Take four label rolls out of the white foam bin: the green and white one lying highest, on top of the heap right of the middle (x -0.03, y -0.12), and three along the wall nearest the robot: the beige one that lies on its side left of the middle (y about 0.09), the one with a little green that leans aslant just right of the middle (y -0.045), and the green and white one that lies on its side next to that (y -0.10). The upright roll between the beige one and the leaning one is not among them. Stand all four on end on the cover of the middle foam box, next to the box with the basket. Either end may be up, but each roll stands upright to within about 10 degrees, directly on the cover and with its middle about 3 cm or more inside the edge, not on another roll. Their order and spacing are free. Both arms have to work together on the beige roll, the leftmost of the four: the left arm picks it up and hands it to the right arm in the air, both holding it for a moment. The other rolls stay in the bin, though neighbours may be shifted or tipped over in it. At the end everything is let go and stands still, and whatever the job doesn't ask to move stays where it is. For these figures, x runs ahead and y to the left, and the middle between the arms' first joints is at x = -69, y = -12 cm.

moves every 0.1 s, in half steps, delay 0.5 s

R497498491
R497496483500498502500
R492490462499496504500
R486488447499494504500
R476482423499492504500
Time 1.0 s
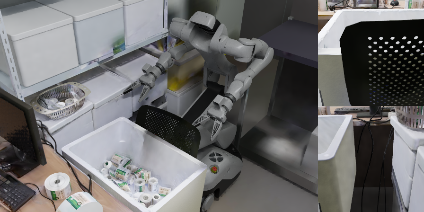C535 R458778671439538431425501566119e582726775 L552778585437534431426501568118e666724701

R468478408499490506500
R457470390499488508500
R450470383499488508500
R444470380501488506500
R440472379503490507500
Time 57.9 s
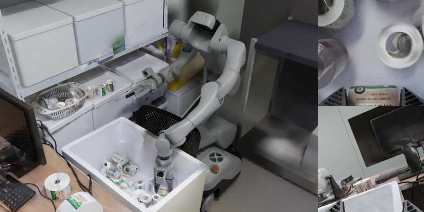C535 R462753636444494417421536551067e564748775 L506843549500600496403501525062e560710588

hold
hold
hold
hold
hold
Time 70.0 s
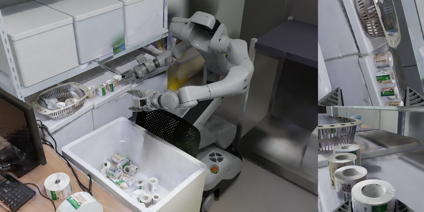C535 R435769705411529464462500593048e582719780 L465736606434541563491413548072e589680575

hold
hold
hold
hold
hold
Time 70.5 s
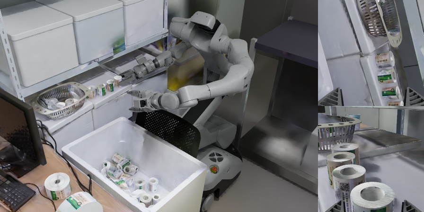C535 R435769706411529464463500593066e581719781 L466737605434542563490413548072e589679576

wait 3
R510498504
R517496505
R535488510
R546480513
R555478513500498500500
R559476511
R556478507502496502500
R550478504
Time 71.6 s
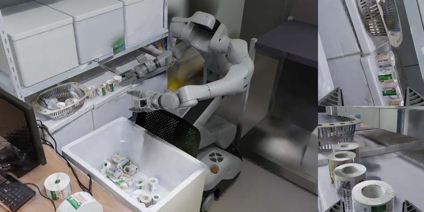C535 R438768706411529464463501593067e582713782 L466737605434542563490413548072e589679576

R536486502
R524490502502498500500
R512492500
R506496499
hold
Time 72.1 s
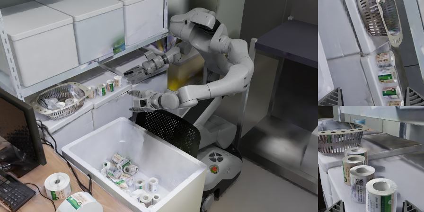C535 R450763707412527462461501592067e586696782 L466737605434542563490413548072e589679576

hold
hold
hold
hold
hold
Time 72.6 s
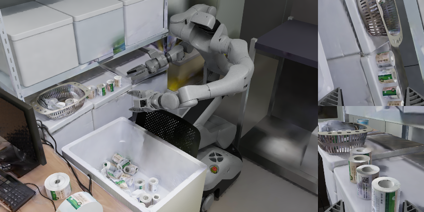C535 R454761708412528461460500591067e586688781 L466737605434542563490413548072e589679576

hold
hold
hold
hold
hold
hold
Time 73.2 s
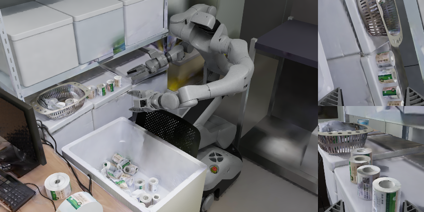C535 R454761707412528461459500591067e586688781 L466737605434542563490413548072e589679576

hold
hold
hold
hold
hold
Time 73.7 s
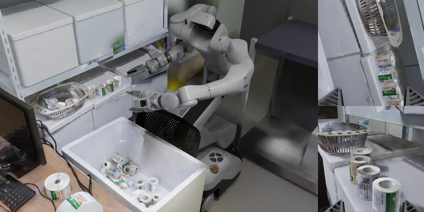C535 R454761707412528461459500591067e586688781 L466737605434542563490413548072e589679576

hold
hold
hold
hold
hold
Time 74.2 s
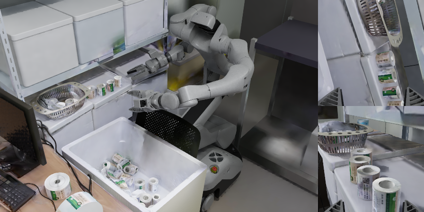C535 R454761707412528461459500591067e586688781 L466737605434542563490413548072e589679576

done
